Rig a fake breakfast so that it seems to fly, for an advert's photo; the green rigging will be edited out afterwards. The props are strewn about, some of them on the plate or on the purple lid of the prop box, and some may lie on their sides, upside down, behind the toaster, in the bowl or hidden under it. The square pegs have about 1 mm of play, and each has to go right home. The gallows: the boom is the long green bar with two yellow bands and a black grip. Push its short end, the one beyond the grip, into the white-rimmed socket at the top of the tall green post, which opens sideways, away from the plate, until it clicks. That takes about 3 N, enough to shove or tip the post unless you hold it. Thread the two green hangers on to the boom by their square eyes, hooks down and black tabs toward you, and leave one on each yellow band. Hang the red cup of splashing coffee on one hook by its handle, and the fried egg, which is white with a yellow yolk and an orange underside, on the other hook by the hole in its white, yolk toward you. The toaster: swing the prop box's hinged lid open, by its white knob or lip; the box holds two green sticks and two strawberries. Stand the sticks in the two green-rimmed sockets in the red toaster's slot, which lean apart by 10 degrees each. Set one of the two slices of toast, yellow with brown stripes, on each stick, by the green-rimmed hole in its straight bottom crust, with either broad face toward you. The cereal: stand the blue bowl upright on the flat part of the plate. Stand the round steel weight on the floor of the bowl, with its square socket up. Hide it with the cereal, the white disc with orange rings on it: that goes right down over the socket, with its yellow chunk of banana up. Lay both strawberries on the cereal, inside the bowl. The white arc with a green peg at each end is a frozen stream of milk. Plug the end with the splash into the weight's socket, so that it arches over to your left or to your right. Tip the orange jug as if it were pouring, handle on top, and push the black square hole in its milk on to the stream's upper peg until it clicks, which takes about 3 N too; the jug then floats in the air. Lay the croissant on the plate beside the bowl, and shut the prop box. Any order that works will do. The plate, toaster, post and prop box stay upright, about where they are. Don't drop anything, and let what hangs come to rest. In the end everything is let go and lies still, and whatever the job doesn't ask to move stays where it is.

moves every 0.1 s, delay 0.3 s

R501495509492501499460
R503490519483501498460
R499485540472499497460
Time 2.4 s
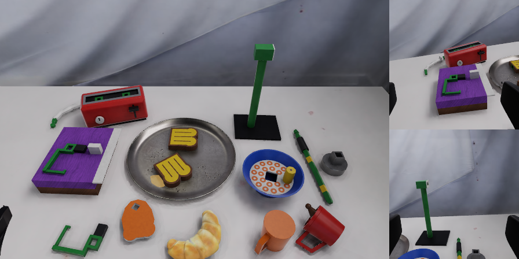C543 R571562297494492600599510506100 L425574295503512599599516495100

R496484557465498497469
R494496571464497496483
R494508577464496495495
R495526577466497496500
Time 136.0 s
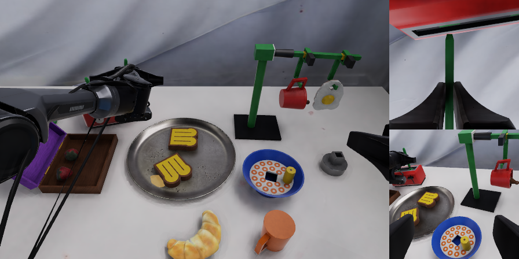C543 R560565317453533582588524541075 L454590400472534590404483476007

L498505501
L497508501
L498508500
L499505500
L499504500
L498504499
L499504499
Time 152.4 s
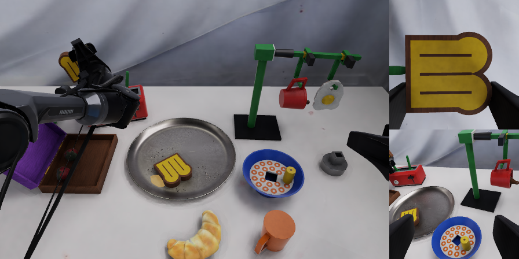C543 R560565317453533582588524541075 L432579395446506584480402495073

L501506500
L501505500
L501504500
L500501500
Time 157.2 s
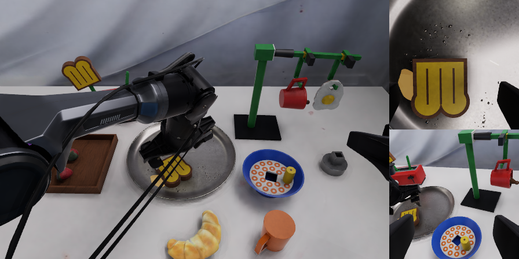C543 R560565317453533582588524541075 L487610348483594530583497556093

L497501497
L498501498
hold
hold
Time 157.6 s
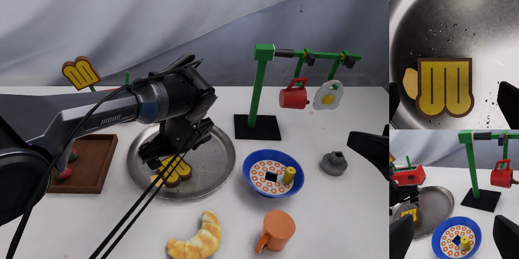C543 R560565317453533582588524541075 L486610347481594528582499558093

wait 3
L498509502500500500493
L496517504500500500493
L496520506
L498518507
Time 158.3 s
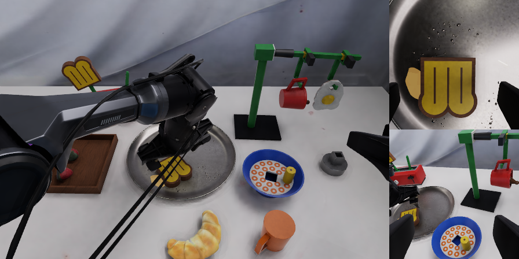C543 R560565317453533582588524541075 L485611347480594527581500558091

L499514508
L499512507
L500511507
L500510507
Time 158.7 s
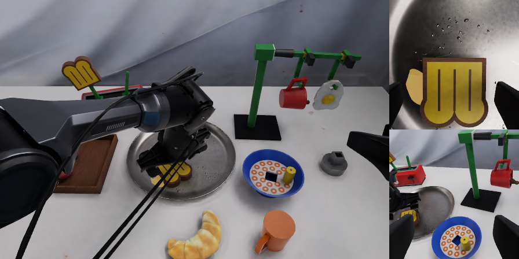C543 R560565317453533582588524541075 L484617346479594526582502558087

L500510507
L499509507
L499508506
L500506506
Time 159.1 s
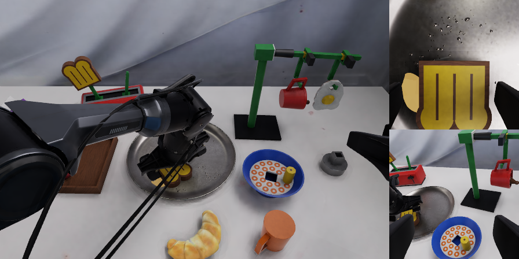C543 R560565317453533582588524541075 L484620347479594526582502558087

L500503505
L501501505
L501501505
L500501505
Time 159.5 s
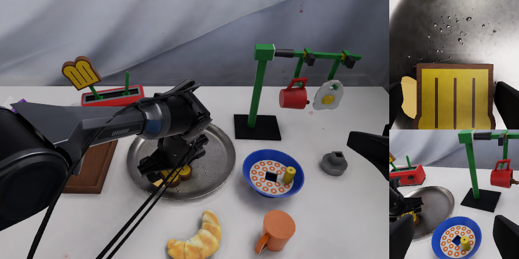C543 R560565317453533582588524541075 L483622347479594526582502558087

L501501505
L500501504
L500500502
hold
hold
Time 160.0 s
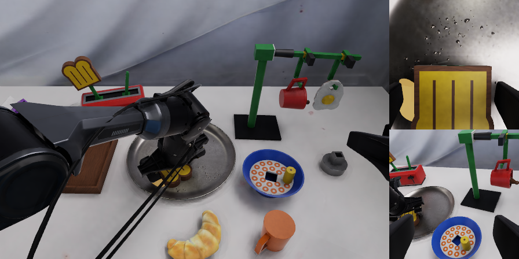C543 R560565317453533582588524541075 L483622348480594527582501558087

hold
L500500500500499500460
L500500500500499500460
L500500500500499500460
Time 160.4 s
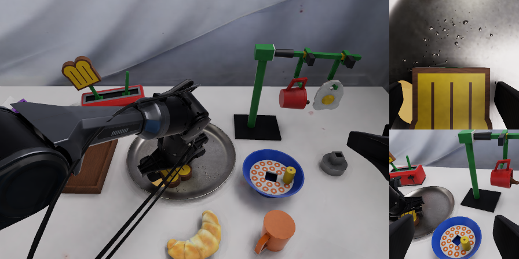C543 R560565317453533582588524541075 L483622348480594527582501558087

L500500500500500500460
L500485501500501500460
L500471502500502501460
L498464509501511504490
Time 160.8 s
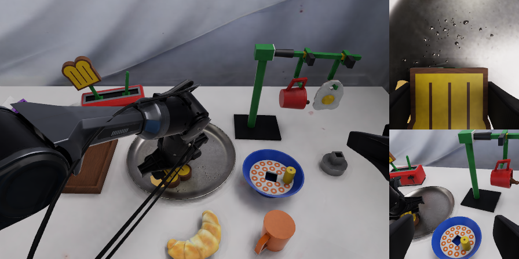C543 R560565317453533582588524541075 L483622348480594527581500558066

L495461515502519507490
L491463525503532513490
L488466532504541518490
L486465536504545523490
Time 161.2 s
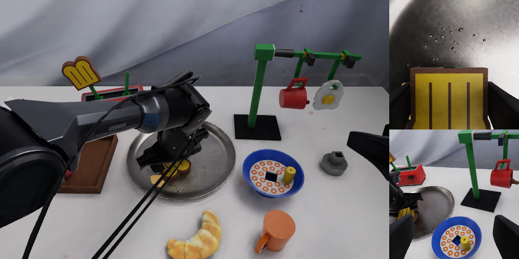C543 R560565317453533582588524541075 L483617350479594529585502553066

L487464537505546524490
L488462536504546526490
L489462536504546527490
L489459535504545529490
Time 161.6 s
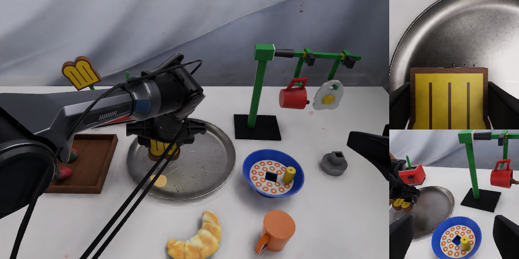C543 R560565317453533582588524541075 L478608361475588541597524507066

L488458535504543531490
L488457533503541533490
L487456532503540534490
L487455530502539536490
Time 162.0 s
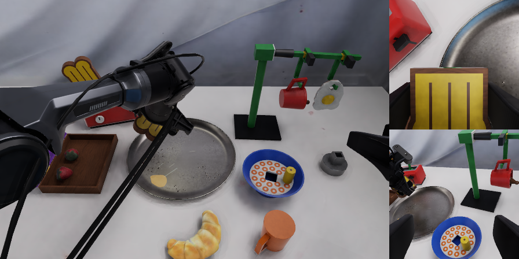C543 R560565317453533582588524541075 L473600371473580554575553460066

L487455529502537537490
L486454527501535539490
L486454526501534540490
L485457525500532541490
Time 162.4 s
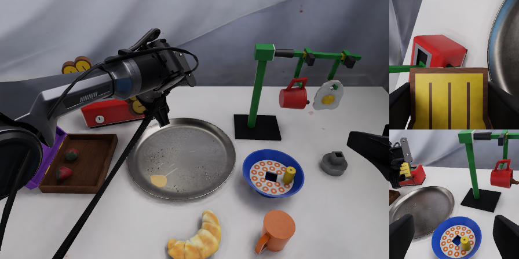C543 R560565317453533582588524541075 L467591381470569566525572436066

L485460524500530542490
L485465523499528544490
L486470522498527545490
L487478521497526546490
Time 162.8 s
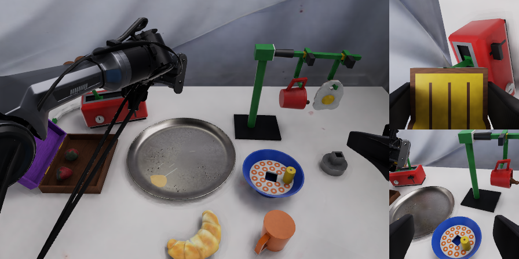C543 R560565317453533582588524541075 L462582389467558575467567434066

L489487520497525546490
L492500518495525547490
L495510517493525547490
L498512514493521541490
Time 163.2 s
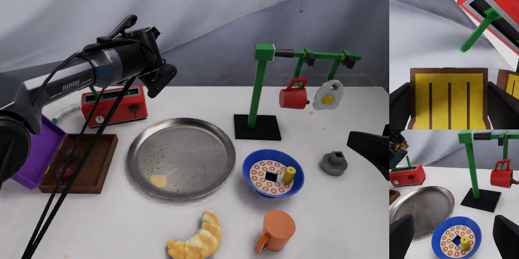C543 R560565317453533582588524541075 L457575396466544583422536449066

L499510511494518534490
L501503506497511520490
L501498503499506510490
L500495501501502504490
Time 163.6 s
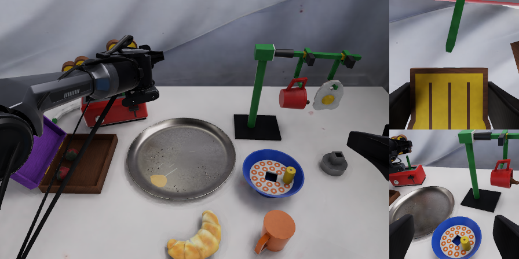C543 R560565317453533582588524541075 L455579400470537588405496469066

L500495500
L500496500
L500496500
L500496500
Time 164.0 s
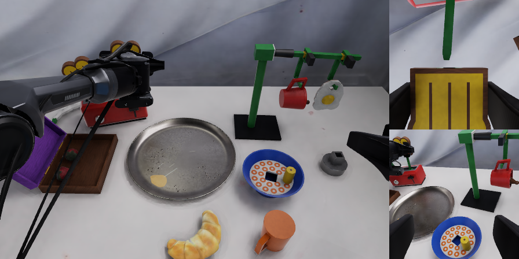C543 R560565317453533582588524541075 L455581402472535589404484476066

L500496500
L500497500
L500497500
L500497500
L500497500
L500497500
L500498500
L500498500
L500498500
L500498500
L500498500
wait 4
L503500501499500502490
L505501502498500504490
L504504502498499505490
L502511500497499504490
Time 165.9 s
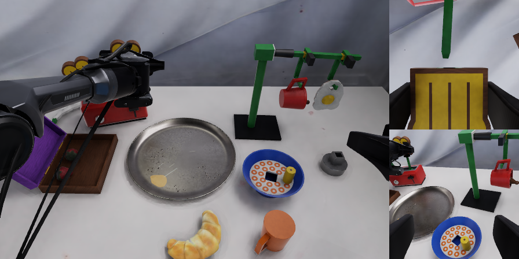C543 R560565317453533582588524541075 L455580402472534590404483476066

L501516499497499502490
L500516499497499501490
L500514499
L500512499
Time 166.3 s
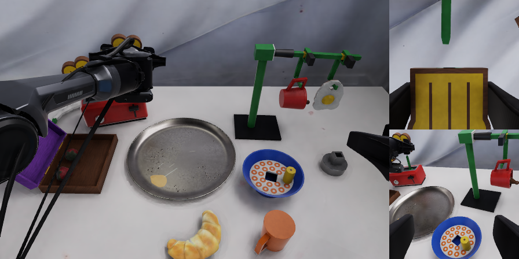C543 R560565317453533582588524541075 L456578403471532590405479476066

L500512499
L500511499
L500511499
L500510499
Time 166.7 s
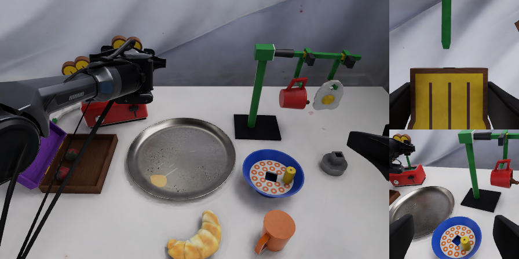C543 R560565317453533582588524541075 L456578403470532590405479476066

L500507499
L500504500
hold
hold
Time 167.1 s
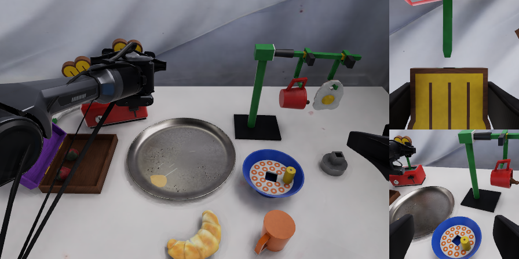C543 R560565317453533582588524541075 L456581402470534589405478476066

hold
hold
hold
L501499499
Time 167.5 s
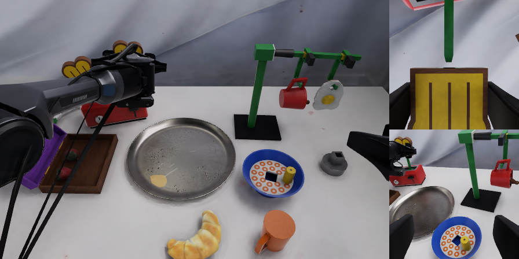C543 R560565317453533582588524541075 L456581402470534589405478476066

L502500498502500501490
L501501498
L500502499
L499502500
L498503501
L498504501
L498504500
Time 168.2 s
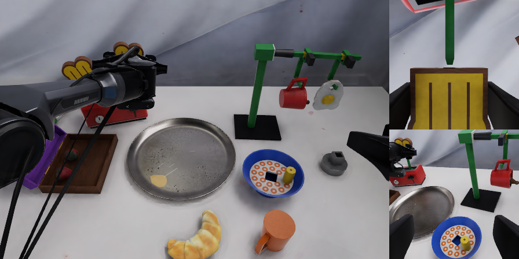C543 R560565317453533582588524541075 L456582402469533589406478476066

L498505500
L498505500
L498506501
L498508501
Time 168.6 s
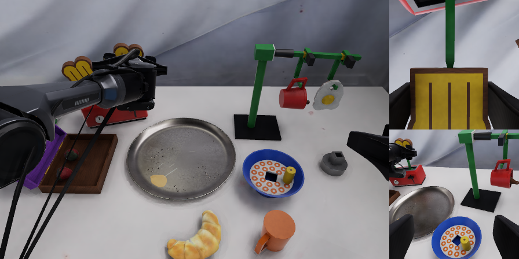C543 R560565317453533582588524541075 L456583402469533589406478476066

L498509501
L498510500
L498510500
L498510501
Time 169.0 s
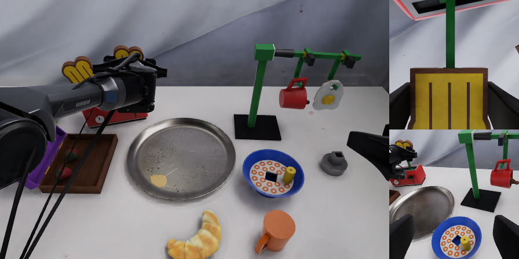C543 R560565317453533582588524541075 L456584402469532589406478476066

L498509501
L498507501
L499505501
L499503501
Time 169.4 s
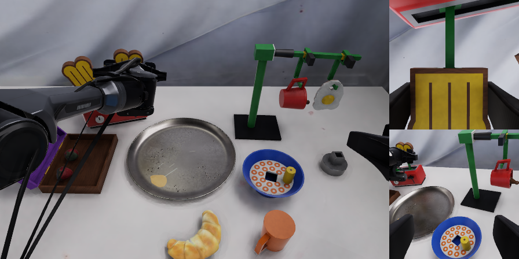C543 R560565317453533582588524541075 L455587401469532589406478475066

L500503501
L499503501
L499502501
L500502501
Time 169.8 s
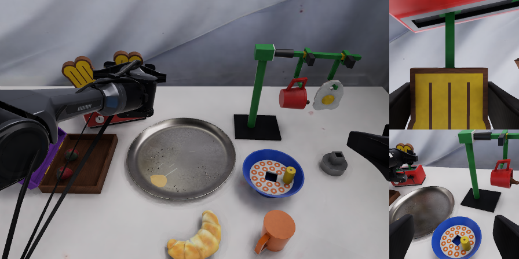C543 R560565317453533582588524541075 L455587401469532589406478475066

hold
hold
hold
hold
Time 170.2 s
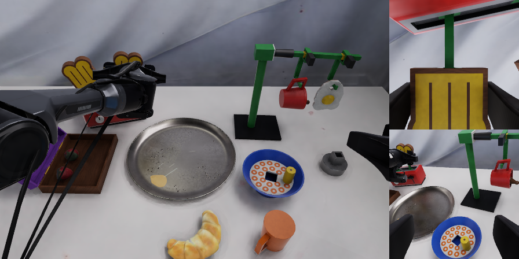C543 R560565317453533582588524541075 L455588401469532589406477476066

L500500500500500500524
L500500500500500500524
L505496489500500500519
L510492478
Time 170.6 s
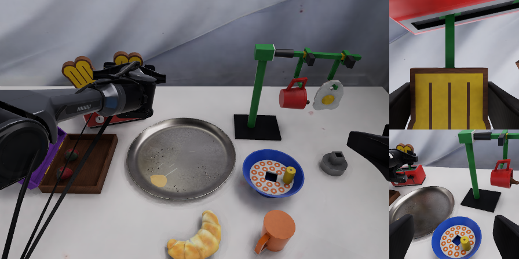C543 R560565317453533582588524541075 L455588402469532590406477476069

L513491470500500495500
L517487466501500491500
L519495465500500477500
L520505464498499464500
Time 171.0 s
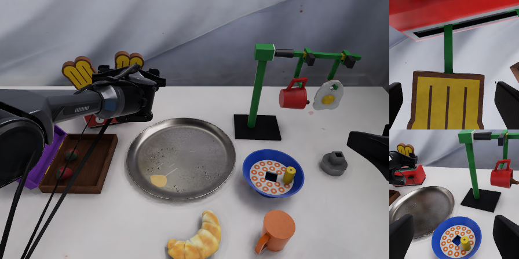C543 R560565317453533582588524541075 L456589398470534589405477477088

L523513461494498455500
L526517459492497450500
L527516455489495450500
L528515453488493450500
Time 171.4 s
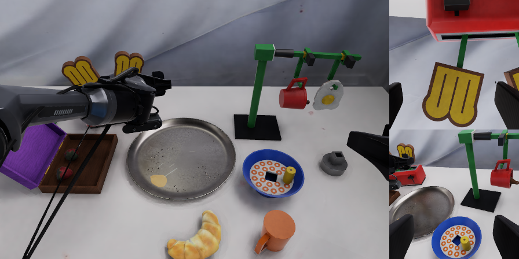C543 R560565317453533582588524541075 L461589387480542589403501477088

L527513449485491451500
L526512447483489451500
L525510444481488452500
L524509442479487453500
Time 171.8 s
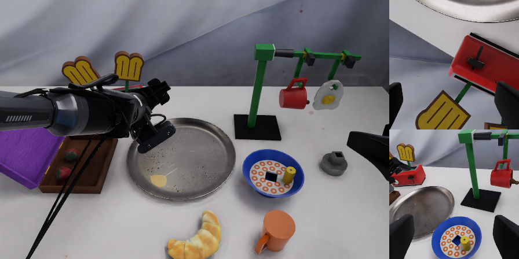C543 R560565317453533582588524541075 L468595372501557582418547468088

L523507441477485454500
L523505440476484455500
L522502438474483457500
L522501437472484459500
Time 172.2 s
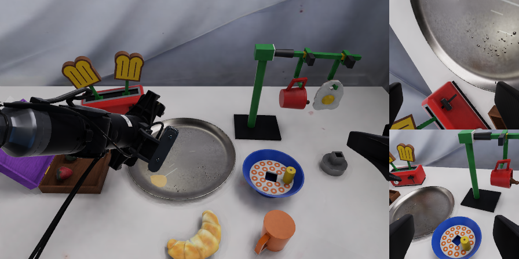C543 R560565317453533582588524541075 L474599354522568570455571446088

L525503434467485461500
L528506431464488464500
L531514426460494472500
L533520424459499479500
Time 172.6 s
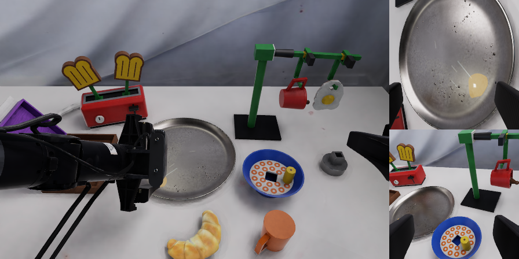C543 R560565317453533582588524541075 L481602331545571554505559419088

L527520433464502487500
L520520442469504494500
L511514464480503498500
L505507481489501499500
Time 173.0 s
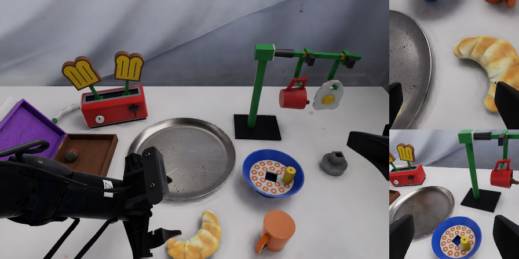C543 R560565317453533582588524541075 L489606311561574529520522404088

L503503492496500499500
L502501496
L502501496
L503501497
